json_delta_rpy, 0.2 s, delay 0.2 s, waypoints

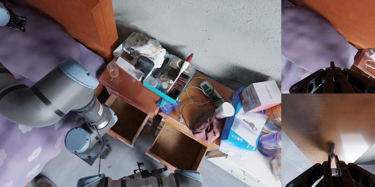R 140 -148 -272, 78 -63 -2, 1 -1 100, 17. L 272 806 362, 20 11 -97, 58 -81 3, 0. Camera 65 1 1072, 31 20 -93, 54 -84 0

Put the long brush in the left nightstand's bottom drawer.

{"right": {"position": {"x": -16.9, "y": 63.3, "z": 53.2}, "rotation": {"roll": 8.4, "pitch": 10.7, "yaw": 0.8}, "grip": 0.48}, "left": {"position": {"x": -0.2, "y": 0.1, "z": -0.6}, "rotation": {"roll": -0.1, "pitch": 0.0, "yaw": 0.3}}}
